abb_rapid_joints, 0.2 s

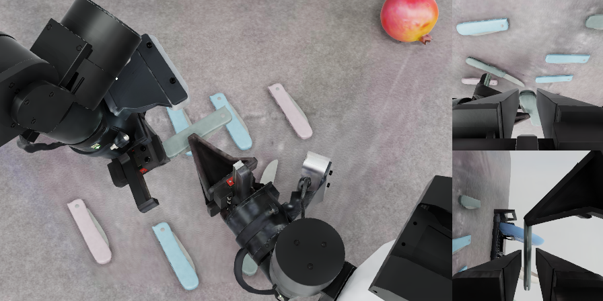R joints 56 110 21 89 20 90, 274 2 129, 82 58 0, -1 1 100, 16. L joints -38 91 71 -47 12 28, 265 45 137, 15 -41 -90, 93 37 -1, 19. Camera 2 -15 723, 41 -2 -91, -1 -100 2
T_ROB_R: MoveAbsJ [55.5,109.6,20.5,88.5,20.2,89.8], vmax, fine, tool0;
T_ROB_R: g_MoveTo 15.7;
T_ROB_L: MoveAbsJ [-38.4,90.8,70.9,-47.5,11.8,27.7], vmax, fine, tool0;
T_ROB_L: g_MoveTo 19.1;

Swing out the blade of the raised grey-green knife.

T_ROB_R: MoveAbsJ [55.5,109.4,20.2,88.1,20.5,89.8], vmax, fine, tool0;
T_ROB_R: g_MoveTo 17.0;
T_ROB_L: MoveAbsJ [-38.1,90.8,71.1,-47.6,10.5,27.8], vmax, fine, tool0;
T_ROB_L: g_MoveTo 0.0;
